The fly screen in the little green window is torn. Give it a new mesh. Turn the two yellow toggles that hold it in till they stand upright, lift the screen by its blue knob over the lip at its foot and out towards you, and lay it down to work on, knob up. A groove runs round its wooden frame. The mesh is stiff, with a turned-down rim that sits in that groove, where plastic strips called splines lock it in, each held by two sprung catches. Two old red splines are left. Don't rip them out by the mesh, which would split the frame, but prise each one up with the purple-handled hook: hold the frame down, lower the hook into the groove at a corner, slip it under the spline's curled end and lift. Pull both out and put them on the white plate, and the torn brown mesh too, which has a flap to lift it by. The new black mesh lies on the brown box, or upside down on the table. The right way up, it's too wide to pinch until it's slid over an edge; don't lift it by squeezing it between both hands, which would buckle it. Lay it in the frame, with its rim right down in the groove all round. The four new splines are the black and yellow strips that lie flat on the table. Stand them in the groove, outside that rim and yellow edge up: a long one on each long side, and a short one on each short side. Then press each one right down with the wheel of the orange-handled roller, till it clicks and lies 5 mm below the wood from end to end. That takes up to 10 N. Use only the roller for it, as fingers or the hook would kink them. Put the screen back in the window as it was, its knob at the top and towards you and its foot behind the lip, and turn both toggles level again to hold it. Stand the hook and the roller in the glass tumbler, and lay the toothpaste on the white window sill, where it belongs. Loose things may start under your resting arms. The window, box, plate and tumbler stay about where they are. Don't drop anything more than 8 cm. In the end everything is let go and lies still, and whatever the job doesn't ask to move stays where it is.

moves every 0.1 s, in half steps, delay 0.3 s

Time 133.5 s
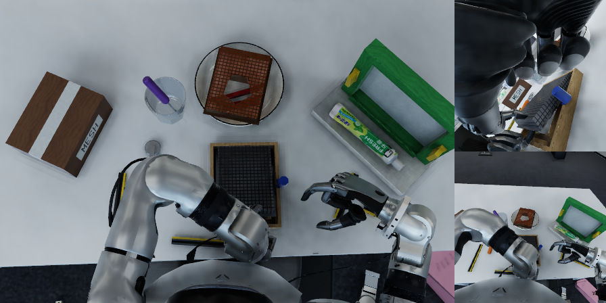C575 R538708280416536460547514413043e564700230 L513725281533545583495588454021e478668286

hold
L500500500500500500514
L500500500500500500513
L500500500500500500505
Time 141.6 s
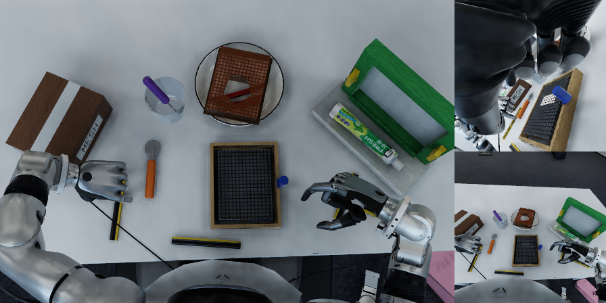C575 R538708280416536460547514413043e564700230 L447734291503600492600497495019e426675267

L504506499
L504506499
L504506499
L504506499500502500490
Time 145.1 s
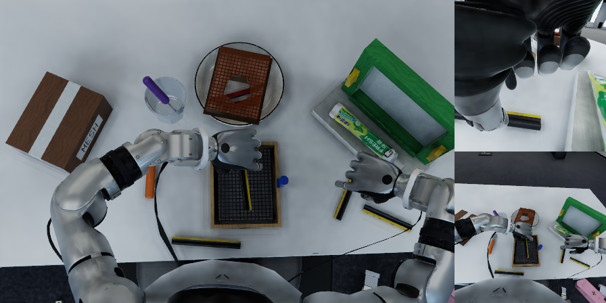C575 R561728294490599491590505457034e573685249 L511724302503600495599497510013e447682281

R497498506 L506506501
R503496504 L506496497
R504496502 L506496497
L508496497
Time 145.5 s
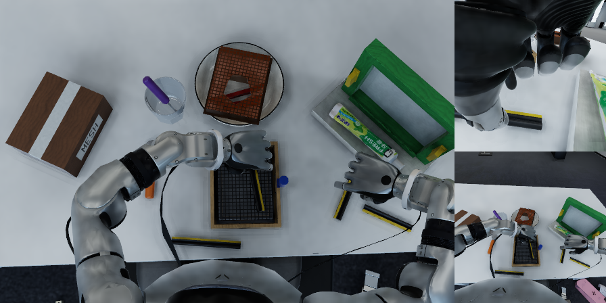C575 R561728294490599492590505457034e574684249 L514728303504600492599497514013e452685282

L506496497
L506496497
L504496497
L504496499
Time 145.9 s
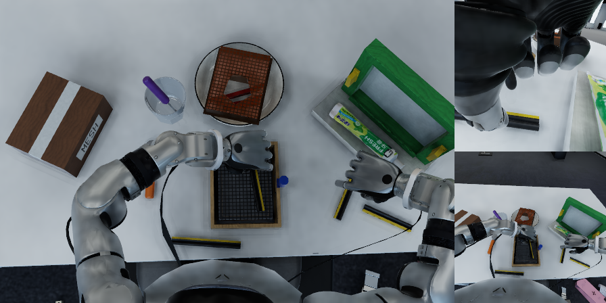C575 R561728294490599492590505457034e574683249 L514728303504600492599497513013e452685282

L504498499
L502498500
hold
hold
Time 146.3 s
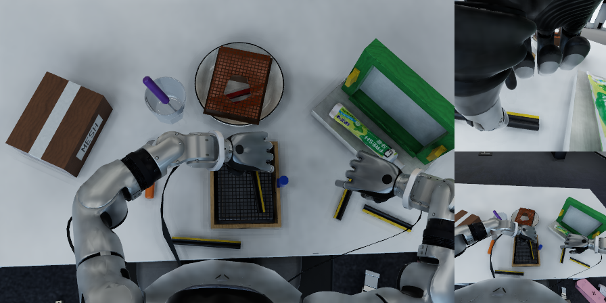C575 R561728294491599492590505457034e574683249 L514728303504600492599497512013e452685282

R500522500 L502496502500500498514
R500546502 L500496502
R502548500 L500496502500498498510
R502540498 L500496502
R502524498498500498490 L498472502
R500518498498500498490e503488504 L496450499
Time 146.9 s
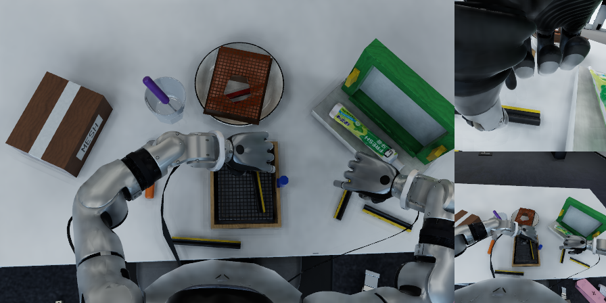C575 R561733294490599493590506456034e573684249 L514728303504600492599497512019e452685282

R498512498500500500489e506484503 L481438493
R494510497500500502493 L468442484496500498500
R494508497498500502492 L447458473496502498505
R492506497498498502494 L438470466497504496505
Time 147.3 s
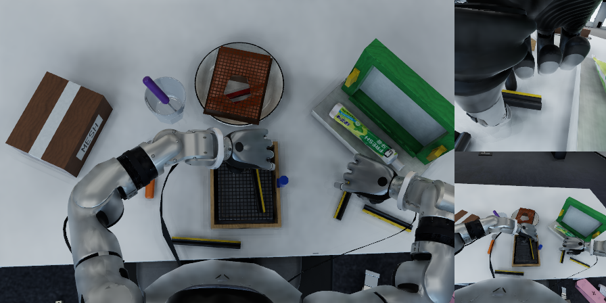C575 R562735295492599493590504456019e573684250 L513721303504600493599497512020e448683281

R494504497 L444482467498506498500
R496504498498500502490 L444484465500508500500
R496504498498500502490 L444488465500508502500
R498504498498500500490 L444490469500506502500
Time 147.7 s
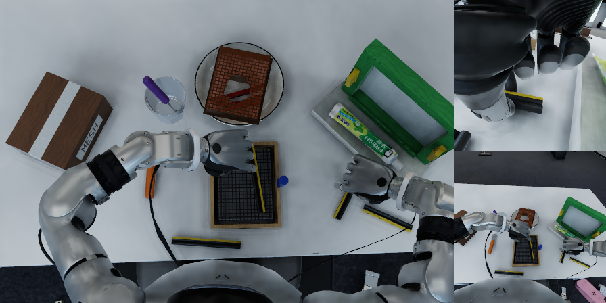C575 R561736295491599493590505456013e574683250 L502716299504600493599497512022e439679278

R499504496e504490501 L469494478
R499504496e504488502 L474496481500504502506
R499504496 L474498483501504504506
R499504496 L468500484
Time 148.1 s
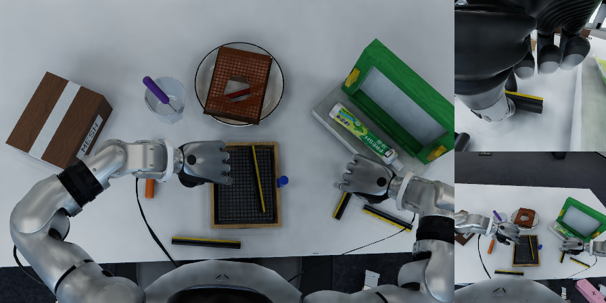C575 R561736295491599493590505456013e574683250 L492714294501600494600499508022e431676273

R499504496 L474500485501502504500
R501504496 L477502489
R501504496 L481502490500502502500
R501504496 L483502492
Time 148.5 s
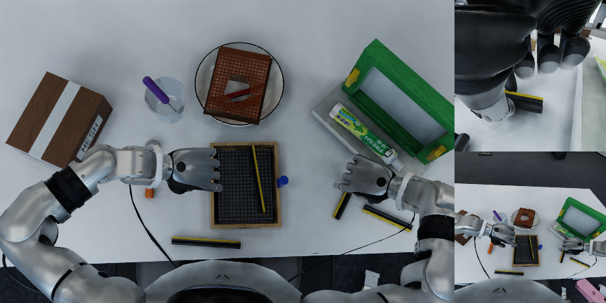C575 R561736295491599493590505456013e574682250 L488714291499600495600501506026e428674270

R501504496 L483502492499502504500
R501504496 L481502492
R501504496 L485502494
R501504496 L490502497
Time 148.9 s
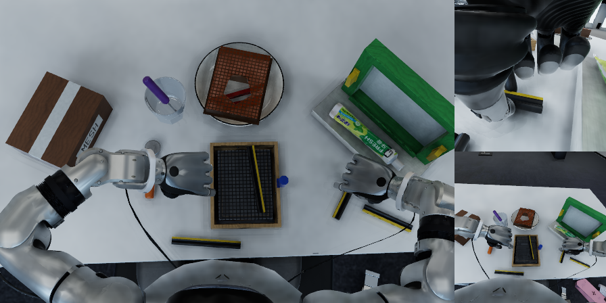C575 R561736295491599493590505456013e574682250 L486714290498600496600503504026e427673269

R500504498 L494502497
R500504498 L494502499
R501504496 L494504499
R501504496
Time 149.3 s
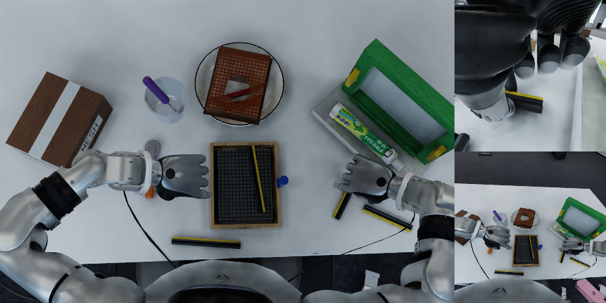C575 R561736295491599493590505456013e574682250 L484713289497600496600503503026e426673268

R499504496
R501504496
R501504496
R498504498
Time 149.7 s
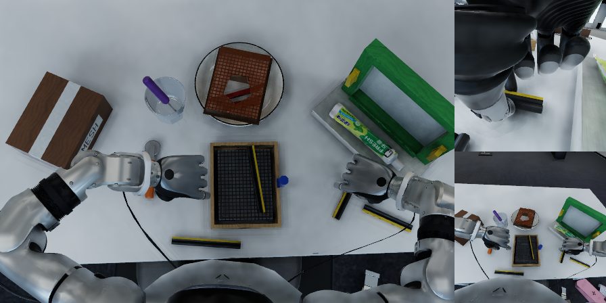C575 R561736295491599493590505456013e574682250 L484714289497600496600504504026e426673267

R498504498
R501470496
R498438498
R484416502501498504490
R472414513503496506490
R449436518503490508490
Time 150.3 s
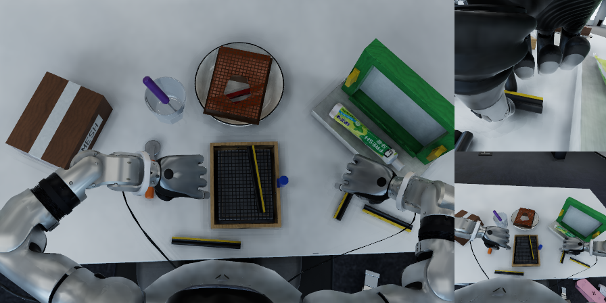C575 R562733293492599490590503456013e575680250 L483714289496600495600504504026e426673267

R430456523503486510490
R426468525505486511490
R423476522503486510490
R423482518501484508490
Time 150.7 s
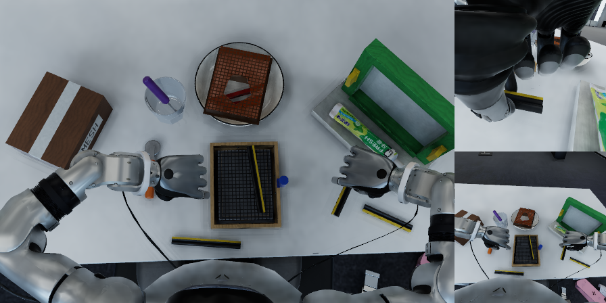C575 R554722296490599490592505461013e575678250 L483714289496600495600504504026e426673267

R419482520501484508490
R421486518503482504490
R419488516501482504490
R420490514502482502490
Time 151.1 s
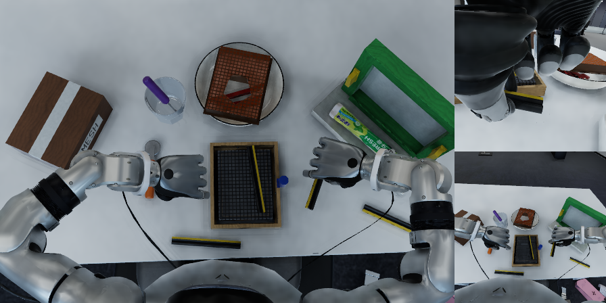C575 R540720299487599489595510471013e573680256 L483714289496600495600504504026e426673267

R420492512502480500490
R418494510502480500490
R418496508502478498490
R421500506502478496490
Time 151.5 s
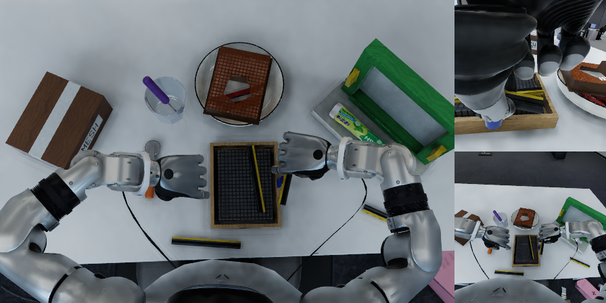C575 R526720301488599488598510483013e567683263 L483714289496600495600504504026e426673267

R427504505503478494490
R437506504503482494490
R455506504503488494490
R471514504503492494490
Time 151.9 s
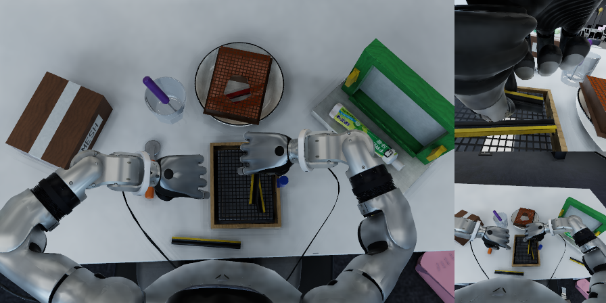C575 R510720302491599487600509499013e560685270 L483714289496600495600504504026e426673267

R483520506502496496490
R487522506504496499490
R489516507
R491512505
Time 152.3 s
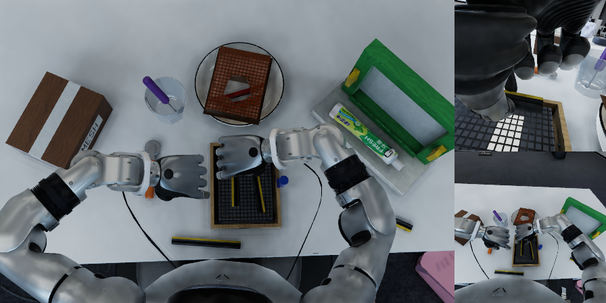C575 R504724301495599487600506506013e554686273 L483714289496600495600504504026e426673267

R495510505
R497510506
R499512506
R499512504
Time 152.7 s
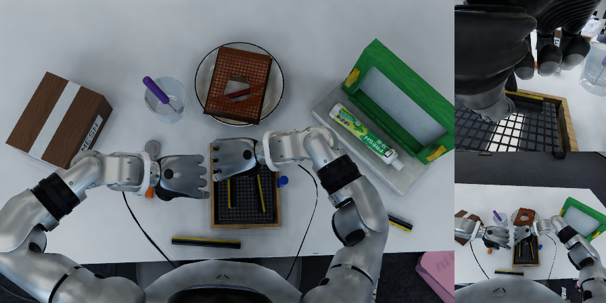C575 R502727301495599488600506508013e552687274 L483714289496600495600504504026e426673267

R499508504
R498502504
R497498506
R498498504
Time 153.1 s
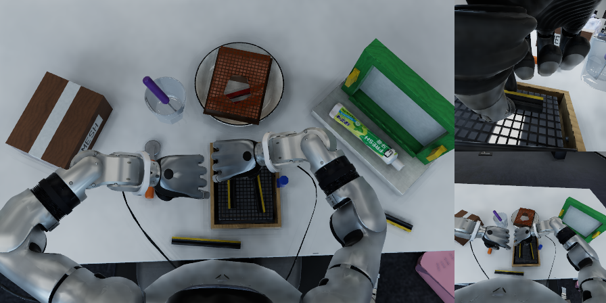C575 R502730301495599488600505507013e552688274 L483714289496600495600504504026e426673267

R499498504
R499498504
R499498504
hold
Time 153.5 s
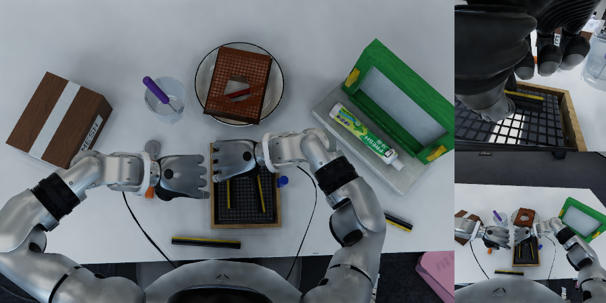C575 R502730302495599488600506507013e552688274 L483714289496600495600504504026e426673267

hold
hold
hold
R500496500500500500514 L502500500
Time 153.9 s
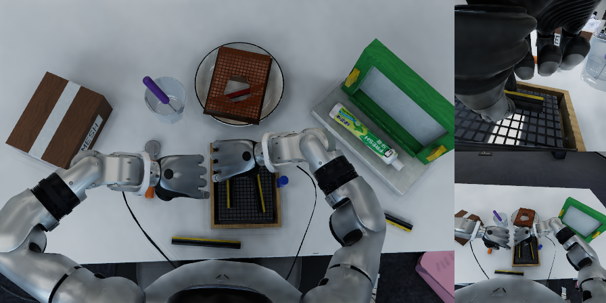C575 R502730302495599489600506508013e552688274 L483714289496600495600504504026e426673267

R500496500
R500494500500500500508
hold
R504466499
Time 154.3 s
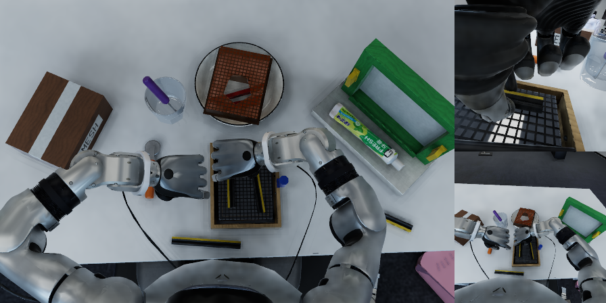C575 R502730302495599489600506507019e552688274 L483714289496600495600504504026e426673267

R506434497
R507424489487508510500
R507434479473518521500
R516454472456530529500
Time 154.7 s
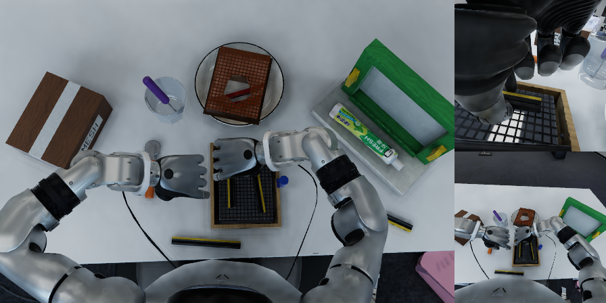C575 R504726302498599489600503506021e554687273 L483714289496600495600504504026e426673267

R520466466448538532500
R527472465443540533500 L527508497
R527476465441540535500 L553516495
R531478466439538537505 L569522493
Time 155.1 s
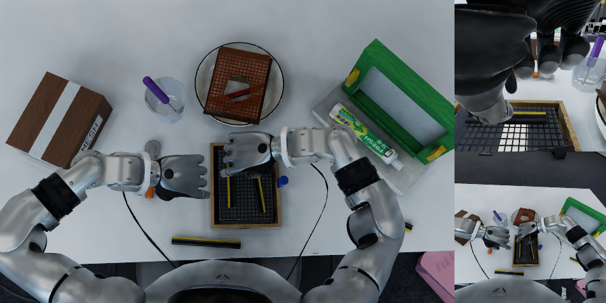C575 R508718298483594469598514487021e559685270 L484714289496600495600504504026e427674268

R535482464439536537505 L567526496
R541484465439536539500 L565528498
R547488464438536541500 L565528498
R553492460440534543500 L538518501
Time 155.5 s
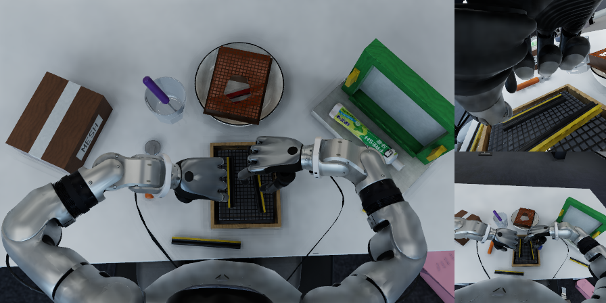C575 R515716292456572446588521457023e566686261 L495717288498600495600502504026e431678272

R558496459444534545500 L512510504
R564500456448534548505 L498504504
R571504453451536550505
R550502470471524535500
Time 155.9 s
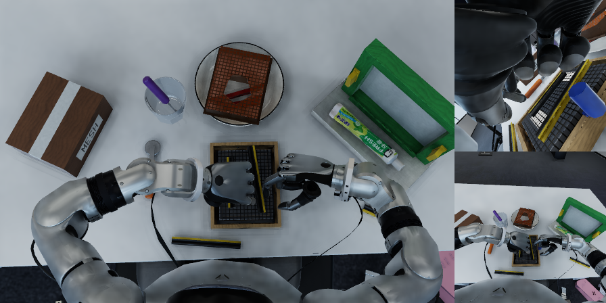C575 R524715284431536437571518432024e570688253 L504720288497600495600503504026e437683275

R526498489490514517500
R508500497
R503504494
R503504494
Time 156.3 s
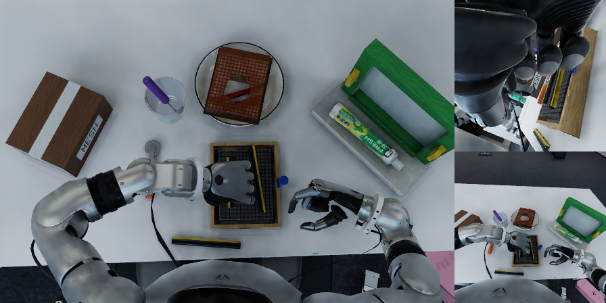C575 R532715279417506444556516419026e570691247 L503720288497600495600504505026e437683275

R503504494
R502504496
hold
hold
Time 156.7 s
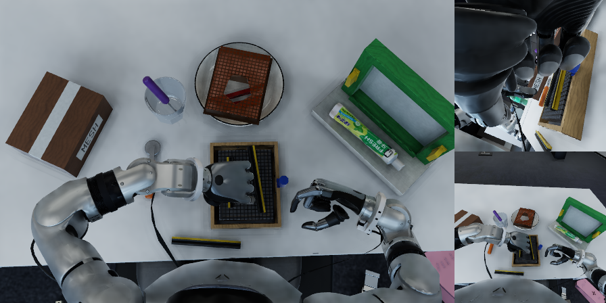C575 R532715278417506444556516419026e570691247 L503720288496600495600504505027e437683276

hold
hold
hold
L500506500502502500500
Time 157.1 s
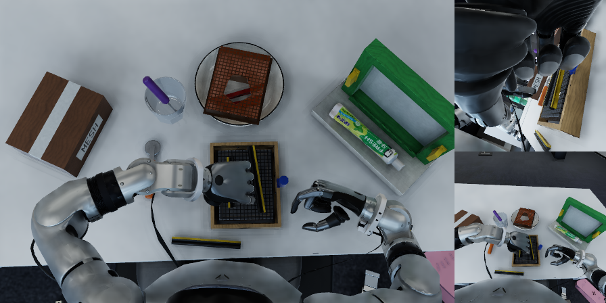C575 R533716278417506445556516418027e570691246 L503720288496600496600504504027e437683275

L500512498
L500514498
L501516496
L501518496
L501516496
L498518498
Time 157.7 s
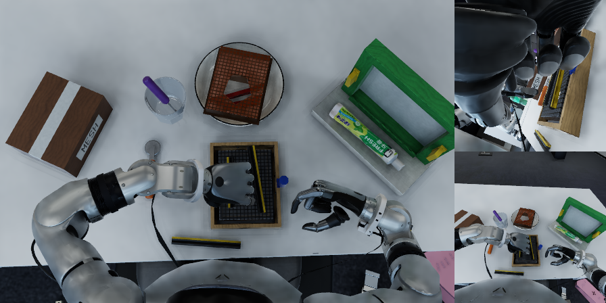C575 R533716278417506445556516418027e570691246 L503722288496600497600504504027e438684275

L500518498
L501516496
L501516496
L499516496
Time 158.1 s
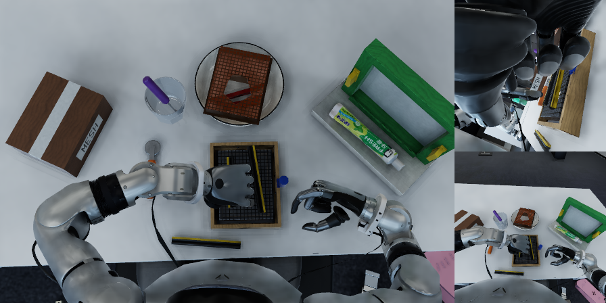C575 R533716278417506445556516418027e570691246 L503725287496600497600504504027e438685275

L500516498
L500516498
L500516498
L498518498
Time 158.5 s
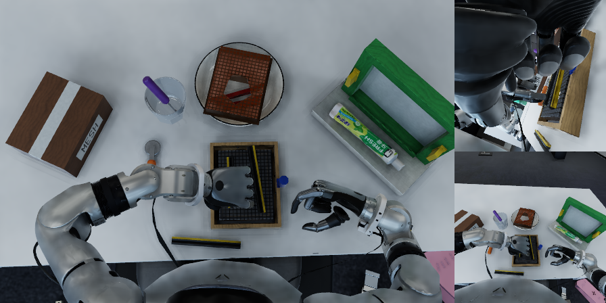C575 R533716278417506445556516418027e570691246 L503727287496600497600504504027e438686274

L501512496
L500500500500500500500
L500500500
hold
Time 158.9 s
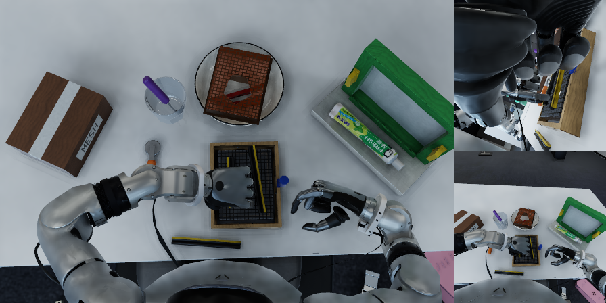C575 R533716278417506445556516418027e570691246 L504728287498600497600503503027e439686274

hold
hold
L498504498498498500493
L497508496496498501493
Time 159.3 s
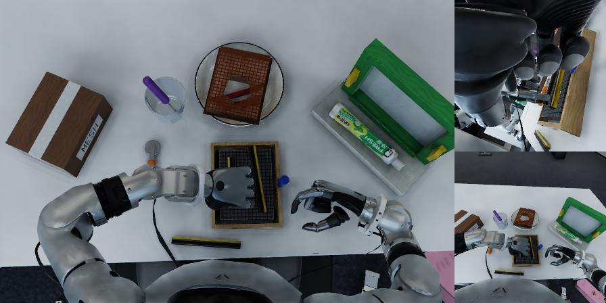C575 R533716278417506445556516418027e570691246 L504728287497600498600503503027e439686274

L497508496496498501490
L497508496496500501491
L499506496498500500491
L499506496498500500494
L501504496
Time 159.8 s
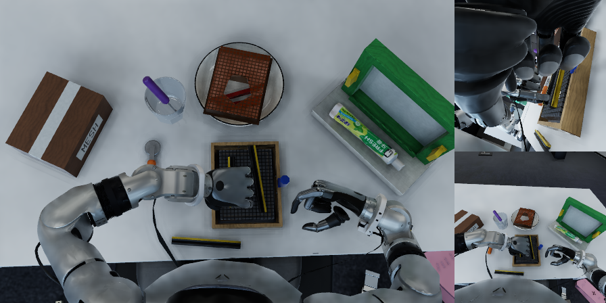C575 R533716278417506445556516418027e570691246 L503729287496600497600504504016e439687274

L501504496
L499504496
L499504496498500500489
L499502496498500500489
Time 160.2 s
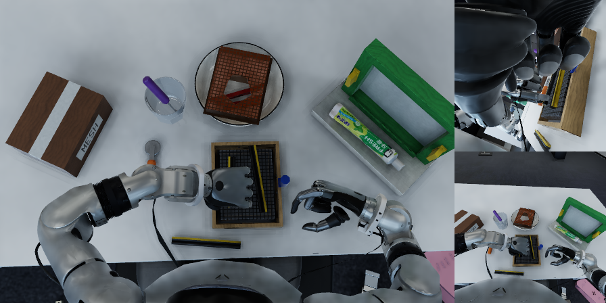C575 R533716278417506445556516418027e570691246 L503729287497600496600504504013e439687274

L498502498498500500489
L498502498
L498504498
L498504498
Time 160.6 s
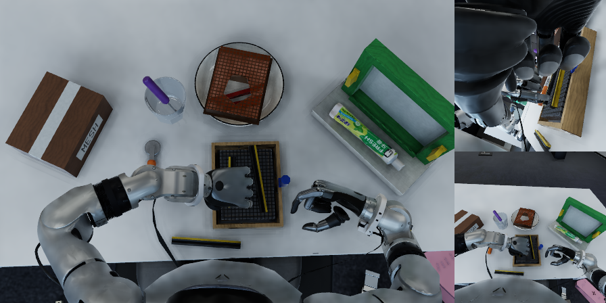C575 R533716278417506445556516418027e570691246 L503729287497600496600503504013e439687274

L498502498
L498502498
L498504498
L498502498
